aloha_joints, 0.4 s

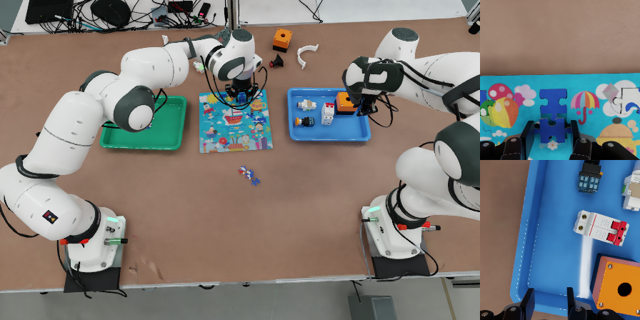R joints -36 -24 52 -157 30 137 -107, 370 -449 152, 0 0 -100, 99 14 0, 36. L joints -39 62 -12 -63 13 123 -52, 537 -16 17, -1 0 -100, 0 -100 0, 41. Camera -233 9 1076, 41 0 -91, -4 -100 -1
[-0.673, 1.074, -0.212, -1.107, 0.229, 2.145, -0.904, 0.45, -0.636, -0.421, 0.909, -2.742, 0.518, 2.398, -1.870, 0.40]

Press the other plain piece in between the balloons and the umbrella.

[-0.674, 1.080, -0.211, -1.092, 0.229, 2.140, -0.903, 0.33, -0.636, -0.421, 0.909, -2.742, 0.518, 2.398, -1.870, 0.40]
